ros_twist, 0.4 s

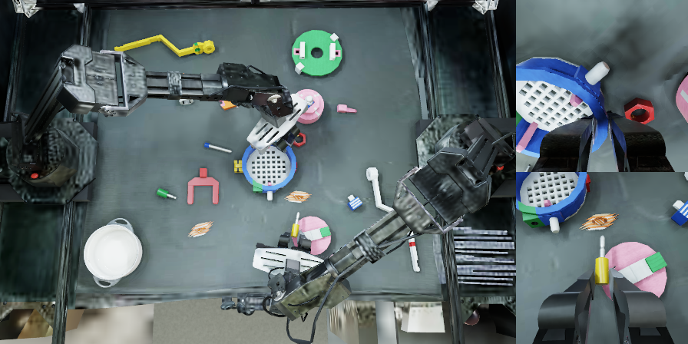R -174 -81 59, 59 -12 -80, -21 -98 0, 13. L 31 -67 29, -19 -15 -97, 73 -69 -4, 7. Camera -264 -1 990, 24 0 -97, -1 -100 0

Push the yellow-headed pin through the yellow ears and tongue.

right_twist: {linear: {x: 0.051, y: 0.101, z: 0.004}, angular: {x: 0.00, y: -0.09, z: 0.18}}
right_gripper: {position: 0.000}
left_twist: {linear: {x: 0.000, y: 0.000, z: 0.000}, angular: {x: 0.00, y: 0.00, z: 0.00}}
left_gripper: {position: 0.000}
